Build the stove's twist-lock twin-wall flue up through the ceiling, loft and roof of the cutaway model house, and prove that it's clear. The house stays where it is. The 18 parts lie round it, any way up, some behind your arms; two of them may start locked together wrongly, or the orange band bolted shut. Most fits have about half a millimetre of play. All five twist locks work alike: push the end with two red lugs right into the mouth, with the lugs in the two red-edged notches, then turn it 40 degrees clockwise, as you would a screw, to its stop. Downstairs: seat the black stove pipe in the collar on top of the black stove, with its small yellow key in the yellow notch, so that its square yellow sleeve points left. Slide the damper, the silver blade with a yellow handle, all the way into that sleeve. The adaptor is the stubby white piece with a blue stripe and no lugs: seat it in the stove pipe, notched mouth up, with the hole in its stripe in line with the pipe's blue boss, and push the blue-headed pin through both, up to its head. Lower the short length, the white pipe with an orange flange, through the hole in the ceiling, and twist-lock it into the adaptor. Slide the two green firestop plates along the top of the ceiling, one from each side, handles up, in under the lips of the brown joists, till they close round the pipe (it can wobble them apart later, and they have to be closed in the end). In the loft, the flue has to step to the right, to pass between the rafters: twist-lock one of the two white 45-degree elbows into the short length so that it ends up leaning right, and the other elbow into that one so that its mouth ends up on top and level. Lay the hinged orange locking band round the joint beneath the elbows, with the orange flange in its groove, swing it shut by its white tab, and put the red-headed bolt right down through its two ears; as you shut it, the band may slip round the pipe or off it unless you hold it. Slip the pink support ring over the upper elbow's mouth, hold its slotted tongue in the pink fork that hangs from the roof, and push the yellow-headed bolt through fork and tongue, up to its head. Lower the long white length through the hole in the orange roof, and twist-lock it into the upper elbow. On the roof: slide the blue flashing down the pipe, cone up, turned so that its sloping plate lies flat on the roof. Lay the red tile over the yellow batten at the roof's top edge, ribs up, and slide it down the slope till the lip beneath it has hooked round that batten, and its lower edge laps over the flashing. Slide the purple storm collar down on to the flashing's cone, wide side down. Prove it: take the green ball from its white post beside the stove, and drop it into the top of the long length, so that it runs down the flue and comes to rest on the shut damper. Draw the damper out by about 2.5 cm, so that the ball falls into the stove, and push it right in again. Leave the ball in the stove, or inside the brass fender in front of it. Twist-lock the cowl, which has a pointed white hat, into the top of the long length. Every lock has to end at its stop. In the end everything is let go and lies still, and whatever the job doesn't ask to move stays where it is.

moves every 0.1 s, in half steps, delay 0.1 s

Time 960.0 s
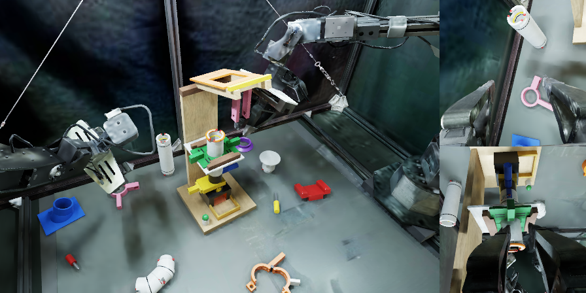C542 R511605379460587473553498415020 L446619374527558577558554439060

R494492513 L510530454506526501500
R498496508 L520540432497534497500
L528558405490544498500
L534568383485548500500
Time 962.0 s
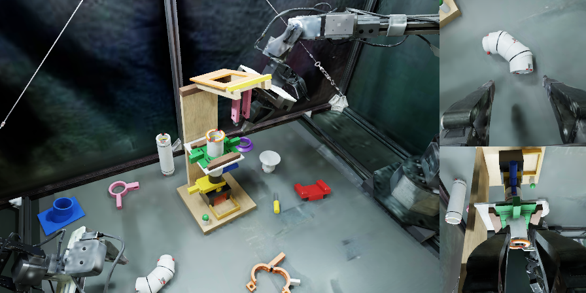C542 R511604380458587474552499414020 L456645314568571518508518402060

L499506493
L500504496
hold
hold
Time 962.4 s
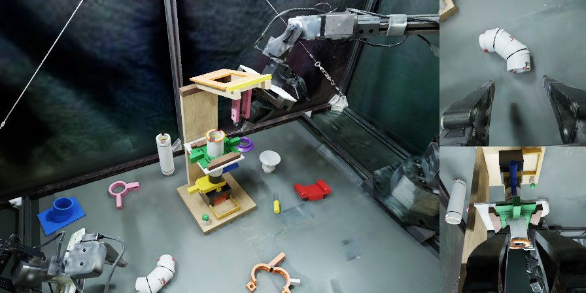C542 R511604380458587474552499414020 L456646314568571518509516402060

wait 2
L515512500503502499500
L526524501
L525522503
L521520503
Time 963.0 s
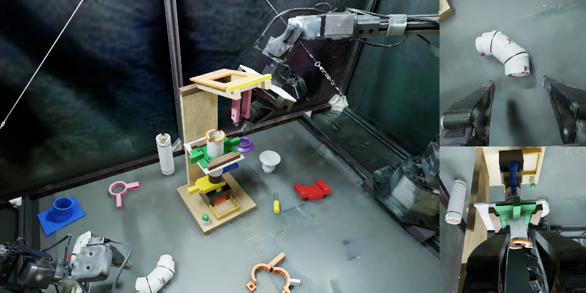C542 R511604380458587474552499414020 L459649314568571517507517402060

L517518506502500501500
L516516503
L514512504
L513508506
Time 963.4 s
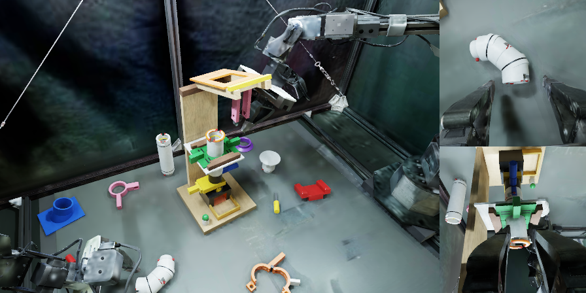C542 R511604380458587474552499414020 L462652314568572517507517402060

L513508506
L514508508
L514508508
L511504509
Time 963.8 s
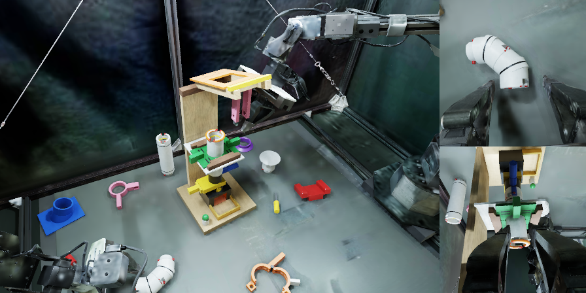C542 R511604380458587474552499414020 L464654314568571518508516402060

L504502506
L502502505
L500502504
L498502504
